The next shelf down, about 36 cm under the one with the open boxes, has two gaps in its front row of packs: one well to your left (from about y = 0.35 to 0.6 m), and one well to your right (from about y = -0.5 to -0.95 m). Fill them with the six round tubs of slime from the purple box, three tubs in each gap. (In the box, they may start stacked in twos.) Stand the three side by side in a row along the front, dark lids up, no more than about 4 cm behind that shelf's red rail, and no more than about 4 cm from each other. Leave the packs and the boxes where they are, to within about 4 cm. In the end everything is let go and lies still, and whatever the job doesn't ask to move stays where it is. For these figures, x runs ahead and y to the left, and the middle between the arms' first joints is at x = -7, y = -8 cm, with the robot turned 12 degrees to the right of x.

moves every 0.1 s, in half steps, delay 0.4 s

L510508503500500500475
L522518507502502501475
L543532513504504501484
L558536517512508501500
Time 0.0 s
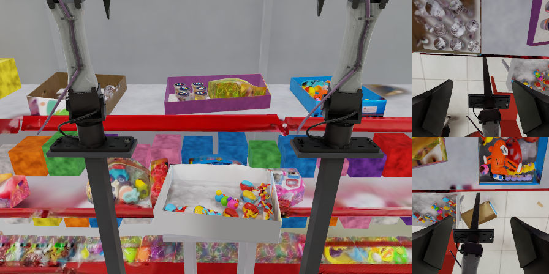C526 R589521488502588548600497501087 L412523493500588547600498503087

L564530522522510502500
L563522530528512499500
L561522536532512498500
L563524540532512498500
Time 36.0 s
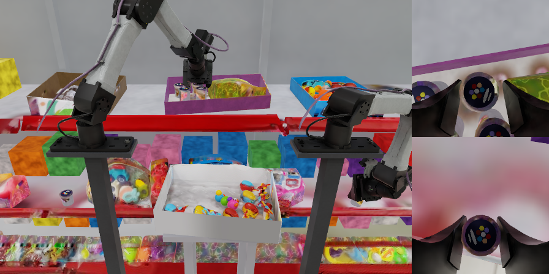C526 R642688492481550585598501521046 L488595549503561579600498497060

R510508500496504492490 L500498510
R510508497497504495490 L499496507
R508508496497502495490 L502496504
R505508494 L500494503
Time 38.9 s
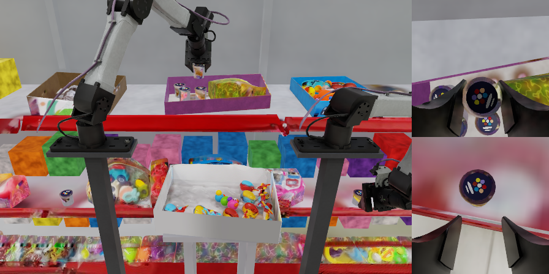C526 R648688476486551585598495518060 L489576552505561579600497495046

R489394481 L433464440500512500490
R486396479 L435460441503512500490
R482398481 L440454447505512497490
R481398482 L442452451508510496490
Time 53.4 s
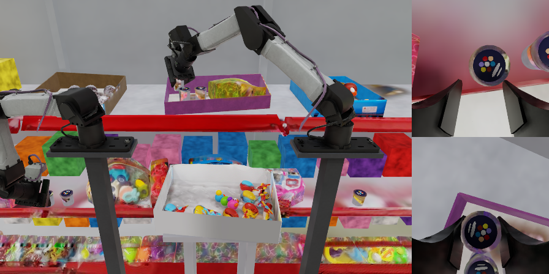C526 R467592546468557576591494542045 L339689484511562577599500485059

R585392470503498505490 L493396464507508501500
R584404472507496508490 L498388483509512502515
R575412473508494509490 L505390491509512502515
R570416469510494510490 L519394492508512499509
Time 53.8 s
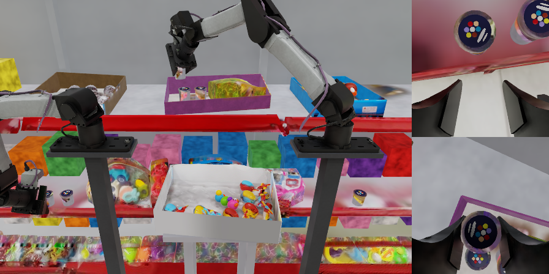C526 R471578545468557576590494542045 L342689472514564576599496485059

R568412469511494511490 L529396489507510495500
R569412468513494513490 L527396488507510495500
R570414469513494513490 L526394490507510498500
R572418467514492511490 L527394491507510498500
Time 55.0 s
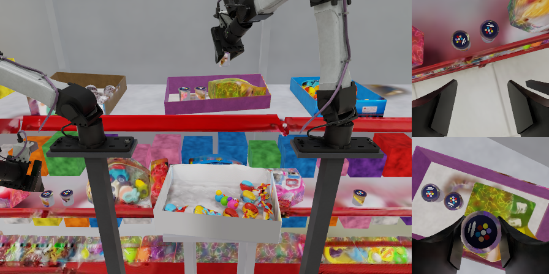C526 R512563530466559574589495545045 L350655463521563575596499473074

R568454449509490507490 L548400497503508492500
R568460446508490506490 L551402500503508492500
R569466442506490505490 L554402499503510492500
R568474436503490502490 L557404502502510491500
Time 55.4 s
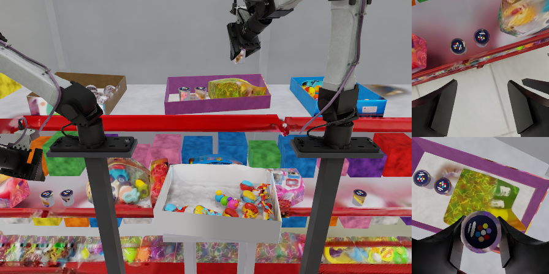C526 R525560524465557574589496546045 L354643463524563574595500470074

R569482432502490501490 L558406500502510491500
R566488430499490502490 L563406504502510491500
R565492427499490502490 L568408505500510490500
R564494426499490502490 L569408506500510490500
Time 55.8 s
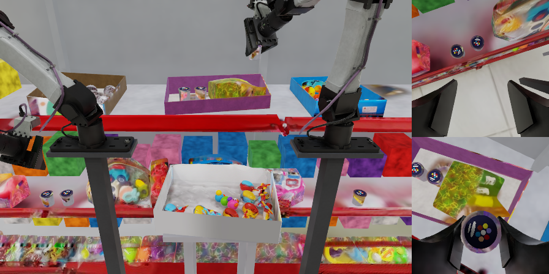C526 R536555519463554576589496546045 L357633462525563574595501468074

R564498423499490502490 L569410506500510490500
R559500425499490502490 L570412505500510487500
R558504423496492502490 L574414503500512487500
R556508422496492502490 L579414504500512487500
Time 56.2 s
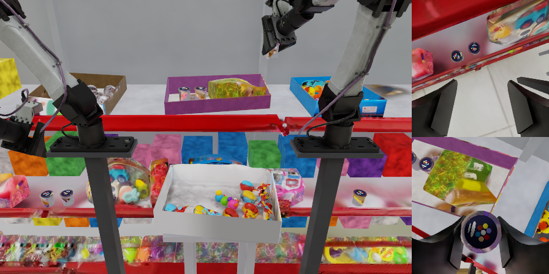C526 R549553512463553576589496546045 L361622463527562573594502465074

R554510422496490502490 L582416503498512486500
R550514420496492502490 L584416503498512486500
R546516419496492505490 L584418503498512486500
R543518419496492505490 L587422500498512486500
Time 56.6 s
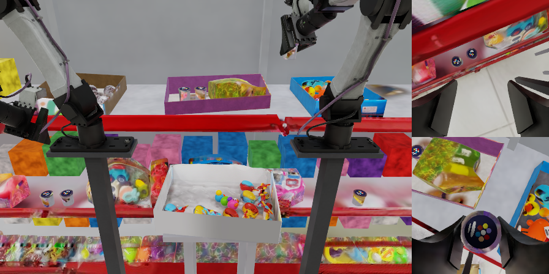C526 R564552504465552578590495544045 L367609464529562572592503461074

R542522421496492505490 L588424501498512486500
R536524422496492505490 L591426501497512485500
R532526421496492505490 L594426500497512485500
R529530424498492506490 L597428500497512485500
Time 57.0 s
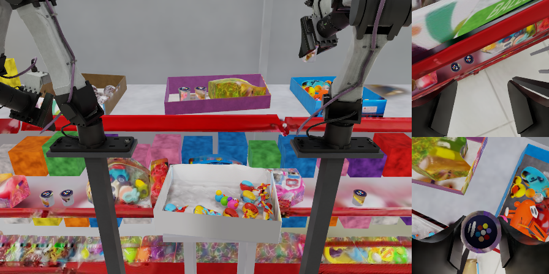C526 R578552496469553579592494540045 L373598466533563571590503456074

R528532425499492507490 L598432498495512483500
R523536429498492509490 L598434498495512481500
R519542434499492512490 L600438500495512481500
R516548438500494513490 L598438501495512481500
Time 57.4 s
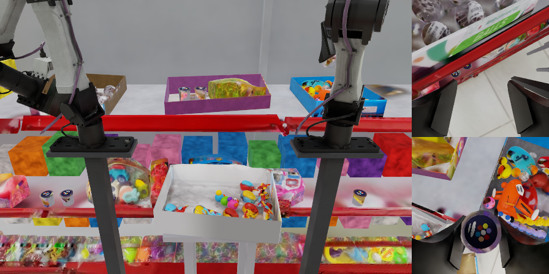C526 R591554487474554580594493534045 L380588468536563569586505450074

R515544443501494511490 L594436503495510483500
R511548450504494511490 L593438507497510485500
R510552455506494512490 L591440511497510485500
R509552459506496512490 L590442512497510485500
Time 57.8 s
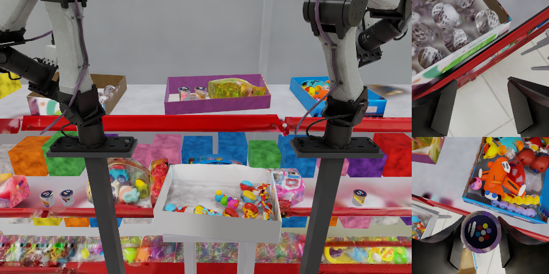C526 R604559477480555581595493529045 L389580471542563565582504443074

R506556464506496512490 L586444517497510485500
R505556471507496513490 L585444521498510486500
R505558474509496512490 L581446523499510489500
R507560478509498512490 L577452528500510490500
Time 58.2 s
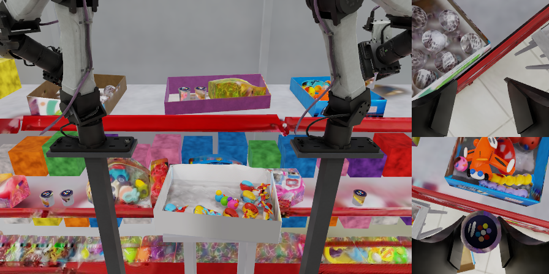C526 R615568470484557581597492525045 L400573473548563560576503436074

R511560483511498509490 L571456536503510492500
R513560490511498506490 L565458541505508494500
R513562493511498506490 L562462547507508495500
R517562495511500506490 L559462551507508498500
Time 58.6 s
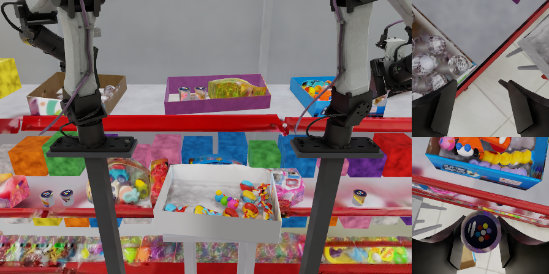C526 R622579463484558580597495523045 L412569477556563553570498428074

R517562495511500506490 L556466552508508499500
R520560498511502506490 L552470554507508501500
R524558501510500503490 L551480555507508501500
R530556504512502501490 L549484557504508501500
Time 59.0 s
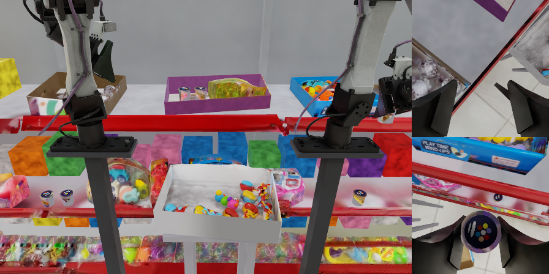C526 R628589460484557580597495523045 L422566482562563547564495423074

R532556505510502503490 L548486558506506502500
R528558507510502503490 L549484561507506501500
R527558508509502505490 L549486561509506502500
R525558510509502505490 L549486561507508501500
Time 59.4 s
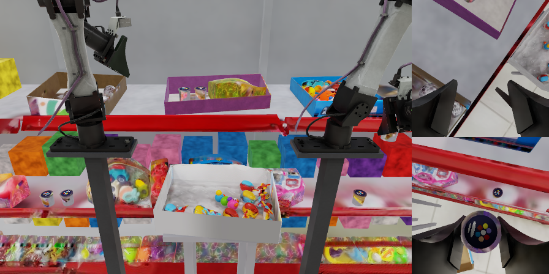C526 R633603458483557580597497522045 L432564489567562542557495418074

R524560511509502507490 L551488561509508502500
R521560512509502507490 L551486561509508502500
R520560513508502509490 L554488558510508500500
R516560515510502510490 L554488558510506500500
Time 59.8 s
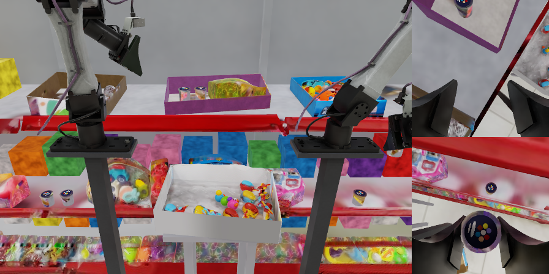C526 R641617457485557581597495522045 L442565498570562536550493414074

R518560516510504510490 L554490558510506500500
R515560520509504512490 L557490557510506500500
R513560523509504515490 L558490559510506500500
R511558524509504515490 L557490557508506499500
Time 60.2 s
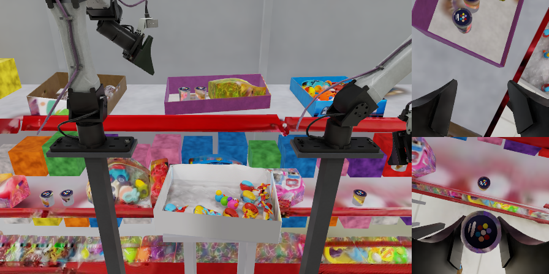C526 R648630458486557581597493522045 L451566505572562531544493411074

R509560527509506517490 L558490556508506499500
R504560531508504519490 L559492554508506499500
R501560534508504519490 L560492553508506499500
R499560537508504519490 L562494551508506499500
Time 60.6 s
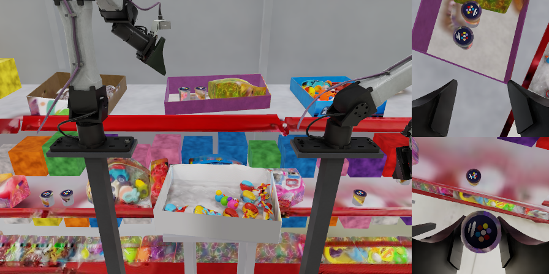C526 R656643459488557581597490521045 L461568512574562527539493408074

R495560539510504520490 L562496551508504499500
R495556539510504520490 L560496547508504499500
R484536533510504520490 L543492536508502499500
R480524532510502520490 L536490531508500499500
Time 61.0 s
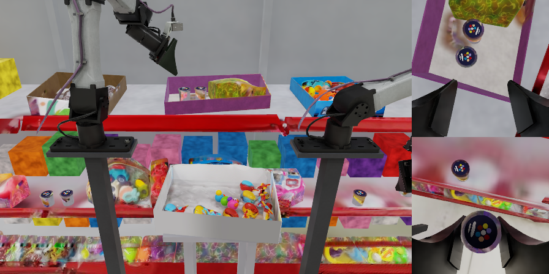C526 R662655460490557581597489520045 L469570518575562523535493407074

R477518533510502520490 L530490529508500499500
R477522533510502520490 L532490530508500499500
R471518530510502520490 L531492525508500499500
R466514527508502522490 L525490523508500499500
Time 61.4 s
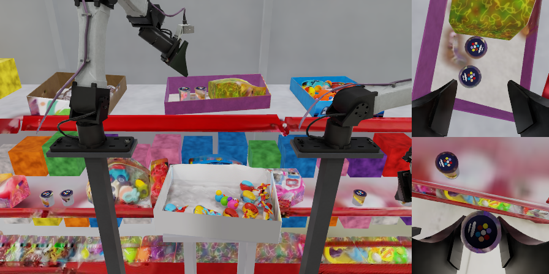C526 R667667463491557581598489519045 L478573524576562520531493405074

R467508525510500520490 L522488520508500499500
R470504525508500519490 L521486522510500497500
R470504525508500519490 L520488520508500496500
R467506525510500520490 L521488519507500498500
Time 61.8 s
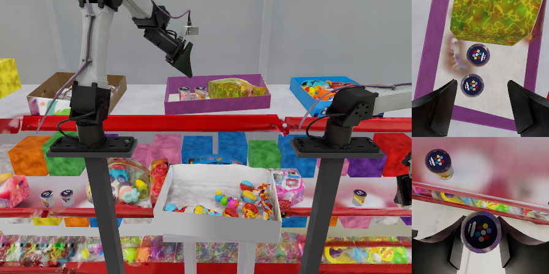C526 R669673466492557582598489518045 L482575527576562520530494405074

R466506524510500520490 L521486519507500498500
R464500520510500520490 L518484516508500499500
R462494519507500521490 L514482514508500499500
R465490518508500519490 L510482513508498499500
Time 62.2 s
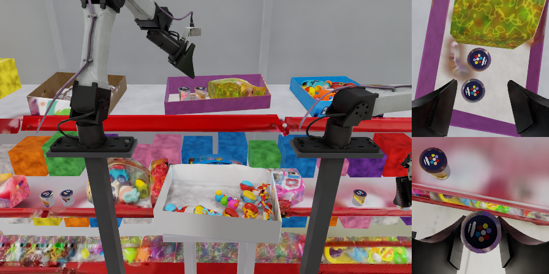C526 R670675467492557582598489517045 L484576528576562520530494405074

R465490518508498519490 L509482515507498498500
R464490517508498519490 L509484512507498498500
R464488517508498519490 L509484512507500498500
R462492513507500521490 L507484511507500498500
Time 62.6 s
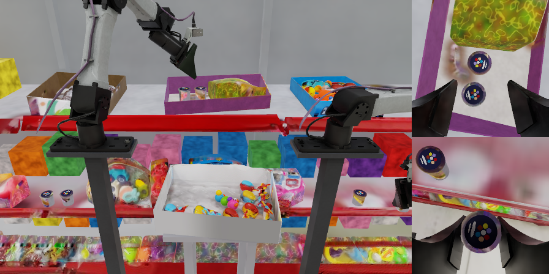C526 R670677468492557582598489517045 L485576528576562519529494405074

R465494508505500517490 L505486509506500499500
R473498502502500514490 L502492504
R481500498500500510490 L502496501
R487502497
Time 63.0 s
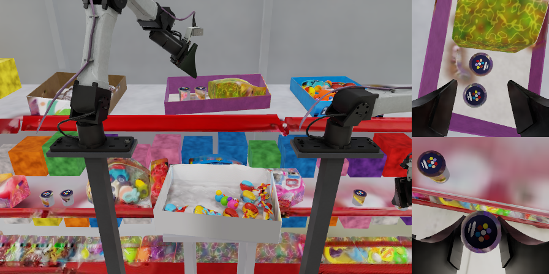C526 R669676469491555583598490517045 L486575529576562521530495405074

R492502497
R497502498
hold
hold
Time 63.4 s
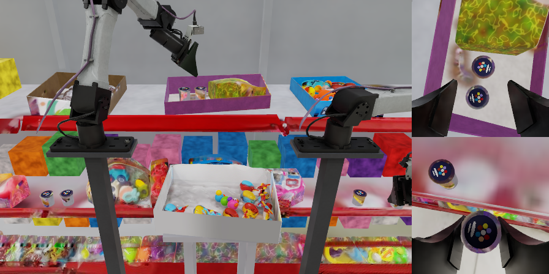C526 R666675470488553584598496517045 L487574530576561522530497405074

hold
hold
R499510527 L507514501
R498516557 L516530502501504498500
